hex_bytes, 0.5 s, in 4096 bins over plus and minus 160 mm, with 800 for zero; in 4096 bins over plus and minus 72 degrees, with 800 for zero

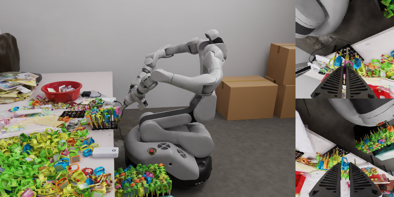R -135 675 1814, -46 64 -61, 80 0 -60, 26. L -169 667 1628, -54 69 49, -55 15 -82, 6. Base. Camera 829, 0 34 94, 100 0 0

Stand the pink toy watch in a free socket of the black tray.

800800800800800800C867ED7D2A538017F9947F99800800800
